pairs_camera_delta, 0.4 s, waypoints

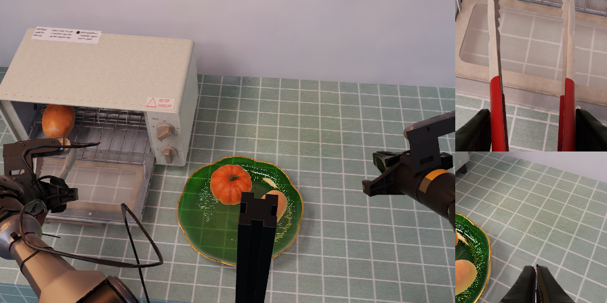R 249 12 833, -30 -28 91, 93 -29 22, 0. L -317 77 890, -4 6 100, 100 -8 4, 49. Camera 926, 0 -58 -81

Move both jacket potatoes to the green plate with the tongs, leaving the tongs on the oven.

R: position x=+0 y=+0 z=+0 rotation rx=-0.1 ry=-0.2 rz=+0.2 | L: position x=-2 y=-9 z=-1 rotation rx=+0.6 ry=-0.5 rz=-0.1 grip=+11
